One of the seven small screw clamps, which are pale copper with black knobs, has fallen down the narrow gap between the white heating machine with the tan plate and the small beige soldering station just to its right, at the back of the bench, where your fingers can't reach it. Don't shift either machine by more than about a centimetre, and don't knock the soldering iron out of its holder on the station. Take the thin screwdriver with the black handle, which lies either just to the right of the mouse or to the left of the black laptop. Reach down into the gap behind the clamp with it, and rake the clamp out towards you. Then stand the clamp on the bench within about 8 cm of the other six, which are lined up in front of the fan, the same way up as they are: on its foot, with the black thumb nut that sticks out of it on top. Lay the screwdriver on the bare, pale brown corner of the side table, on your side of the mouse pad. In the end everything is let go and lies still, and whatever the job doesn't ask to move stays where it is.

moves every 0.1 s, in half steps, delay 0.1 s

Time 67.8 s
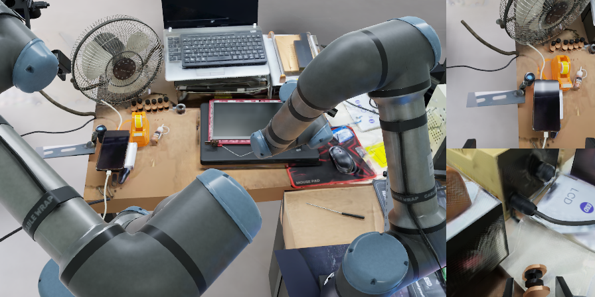C549 R589755518550568554573500432038 L404657437499588547600499506088

hold
hold
hold
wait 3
R500500500500500500462
R498500500500500500462
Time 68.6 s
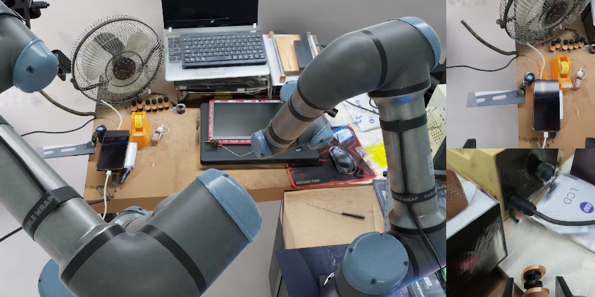C549 R589756518549568554573500432038 L404657437499588547600499506088

R498500500500500500462
hold
R498500500500500500477
R500500500500500500478
R500500500500500500479
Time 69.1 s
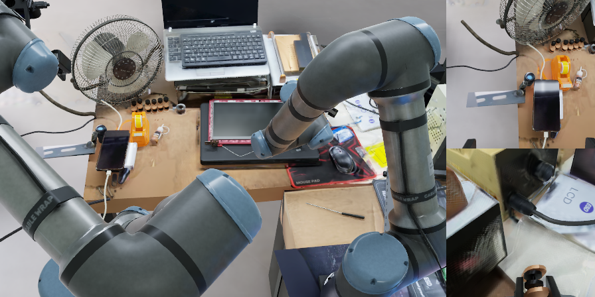C549 R589756518549568554573500432022 L404657437499588547600499506088

R500500500500500500479
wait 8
R491462484
R482424469500502502490
R463396448500506506490
R447378435501510512490
R434374423501514516490
R426374416503516520490
R420374412503518522490
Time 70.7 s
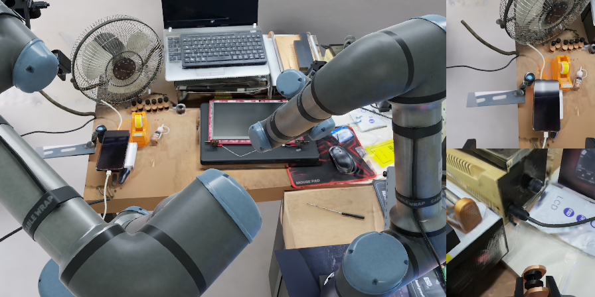C549 R583742510549570552571503429022 L404657437499588547600499506088

R419376410503518524490
R419376408503518524490
R419376408501518524490
R440406429501514518490
R458434452501510514490
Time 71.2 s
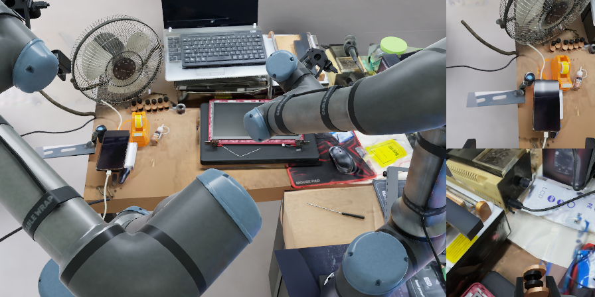C549 R570722496544576548562513423022 L404657437499588547600499506088

R475460473502506508490
R487478487
R492488496
R496492498
R498496500
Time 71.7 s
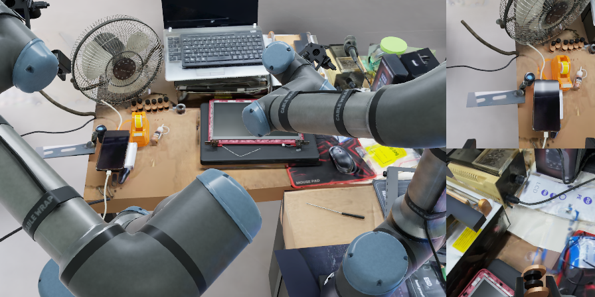C549 R567717492543577547560515421022 L404657437499588547600499506088

hold
hold
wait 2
R498502504
R488504507502504506490
R473506513505508512490
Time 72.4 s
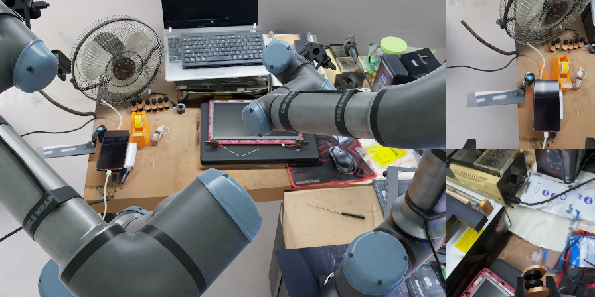C549 R567717492543577547560516421022 L404657437499588547600499506088

R453510518511514521490
R431512524517520529490
R408516531520526539490
R388520538524532547490
R370522541525536555490
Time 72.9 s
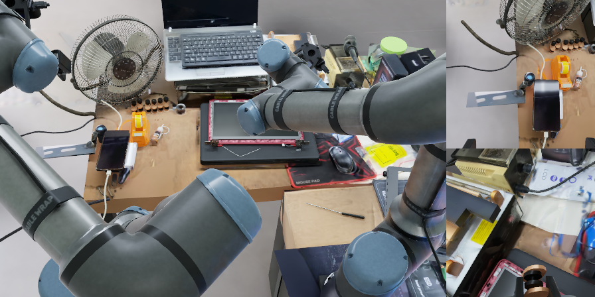C549 R559718495537579549551527418022 L404657437499588547600499506088

R354524545525542563490
R337526546524544569490
R323526545524548575490
R312526542522550581490
R304528538518552585490
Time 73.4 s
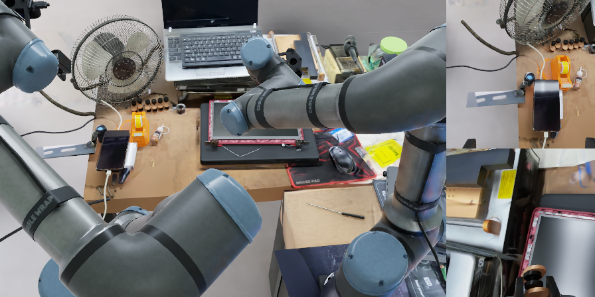C549 R537721502521582554519551416022 L404657437499588547600499506088

R298528532516554587490
R294526527509554589490
R293526519505552588490
R293524513501550588490
R297524508497548588490
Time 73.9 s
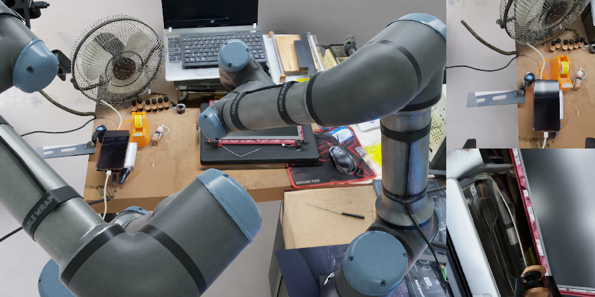C549 R506725507499582558471555421022 L404657437499588547600499506088

R304522500494546586490
R314520494490544582490
R326518489486540577490
R341518486484536569490
R357516485483530563490
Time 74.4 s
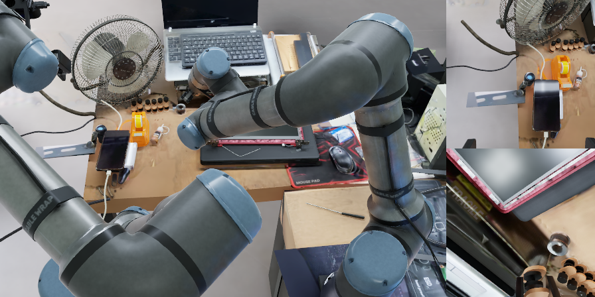C549 R477728508477578558434531432022 L404657437499588547600499506088

R375514484483526555490
R393512482486522547490
R415510484488518537490
R439508487491512526490
R462506492493508516490
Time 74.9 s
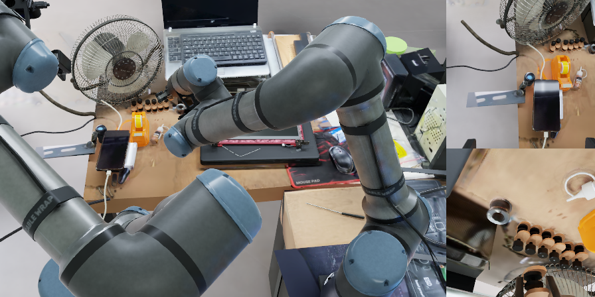C549 R459729505463574556420506440022 L404657437499588547600499506088

R478506495495504510490
R488504497
R494504498
R498504498
R498504498
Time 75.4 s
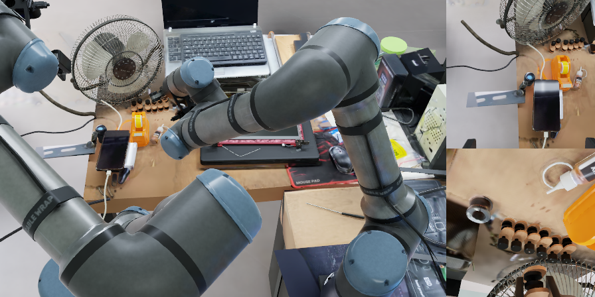C549 R455729505460573556418500442022 L404657437499588547600499506088

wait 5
R500512504
R498524506
R498534508
R495540510
R493542510500500502490
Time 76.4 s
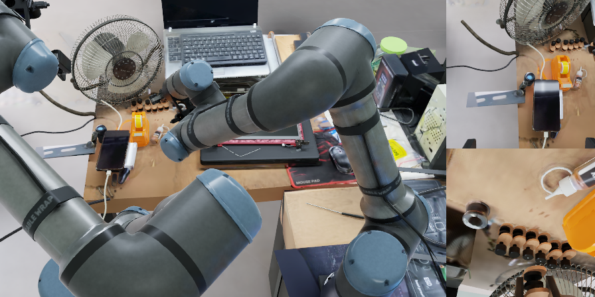C549 R455732505460573555418500442022 L404657437499588547600499506088

R495542510
R493542510500500504490
R495544510
R495544512
R495542512
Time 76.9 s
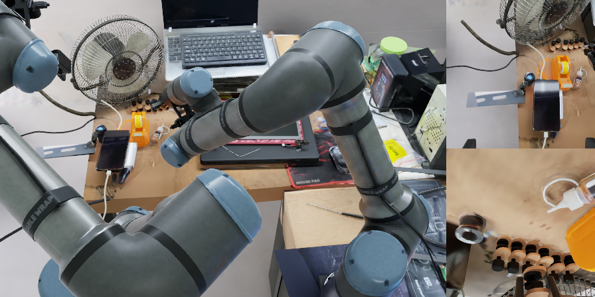C549 R454739506460573555418499442022 L404657437499588547600499506088

R495540510500500504490
R495538510
R496532508
R496530508
R498526506
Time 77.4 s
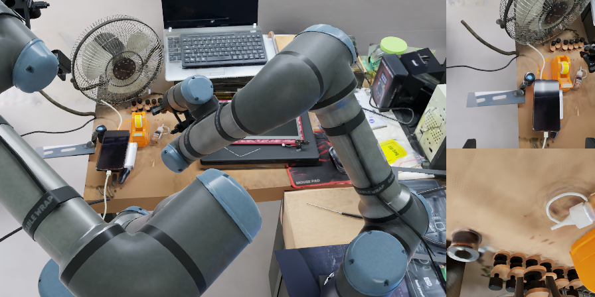C549 R453745507459573555419498442022 L404657437499588547600499506088

R498524506
R500522506
R500520506
R500518504
R500518504
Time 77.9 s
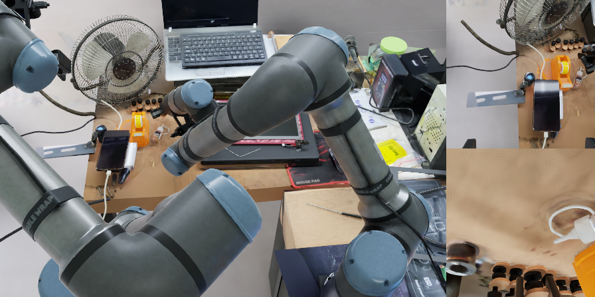C549 R453749507458573555419497442022 L404657437499588547600499506088

R500516504
R500514504
R500512504
R500510504
R500508504
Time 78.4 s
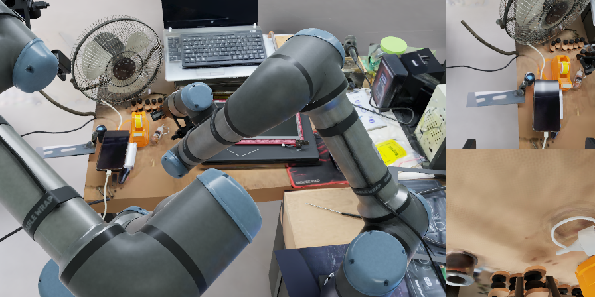C549 R453752507458572555419497442022 L404657437499588547600499506088

R500508504
R500508504
R500508504
R500506504
R500506502
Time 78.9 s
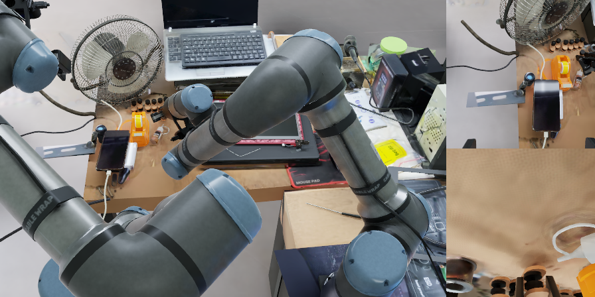C549 R452753508458572555419497442022 L404657437499588547600499506088

R500506502
R500506502
R500506504
R500506504
R500506504
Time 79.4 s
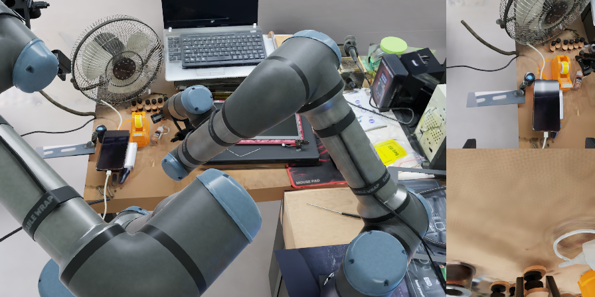C549 R452754508458573555419497442022 L404657437499588547600499506088

R500504504
hold
hold
hold
hold
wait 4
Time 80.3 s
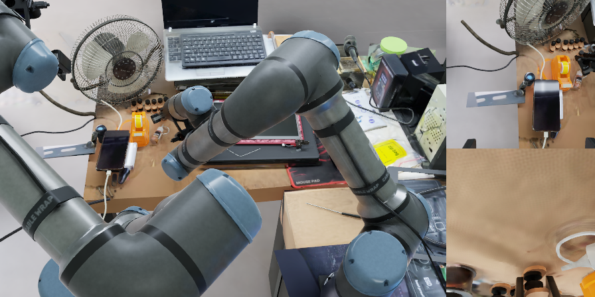C549 R452755508458572555419497442022 L404657437499588547600499506088

hold
R500500498500500500515
R500500498500500500515
R500500498500500500515
R500500498500500500515
R500500498500500500509
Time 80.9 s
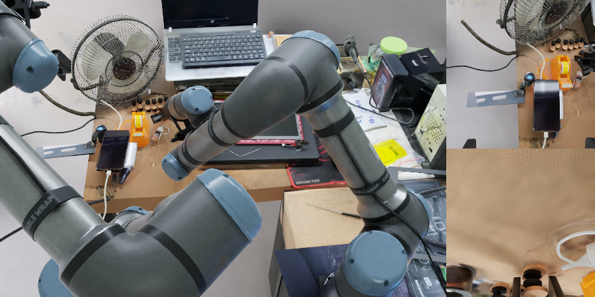C549 R452755508458572555419497442037 L404657437499588547600499506088

hold
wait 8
R509462490
R515424481
R526392465
R534372454
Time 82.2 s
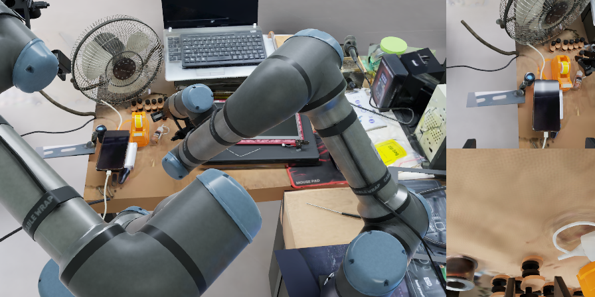C549 R453751507458572555419497442036 L404657437499588547600499506088

R541362444
R543358438
R535392452
R524428465
R515460481
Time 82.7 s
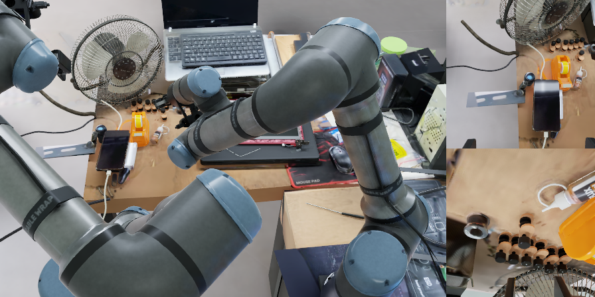C549 R458731500458572555419497442036 L404657437499588547600499506088

R509482490
R504494496
hold
R498508502
R498510504
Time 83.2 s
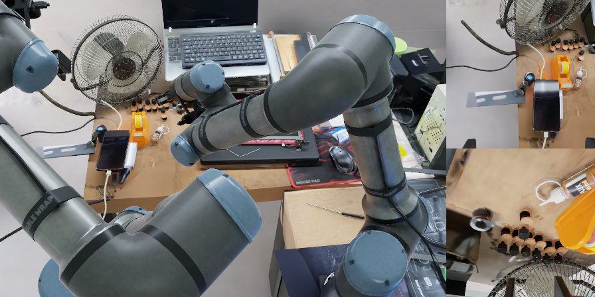C549 R460726497458572555419497442036 L404657437499588547600499506088

R496508504
R496508504
R498504504
hold
hold
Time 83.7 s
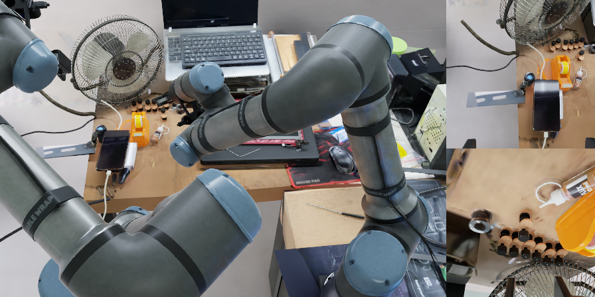C549 R460728498458572555419497442036 L404657437499588547600499506088

hold
hold
hold
hold
hold
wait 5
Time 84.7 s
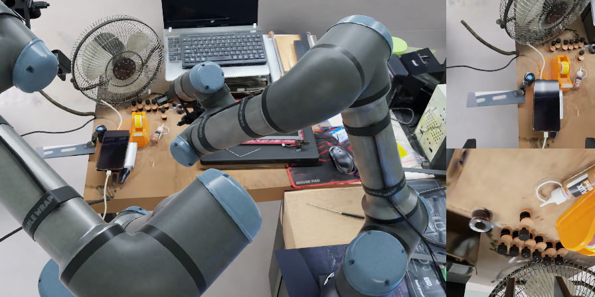C549 R460727498458572555419497442036 L404657437499588547600499506088

hold
hold
hold
hold
hold
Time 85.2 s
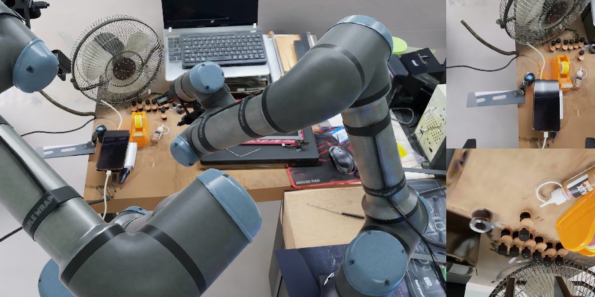C549 R460727498458572555419497442036 L404657437499588547600499506088

done
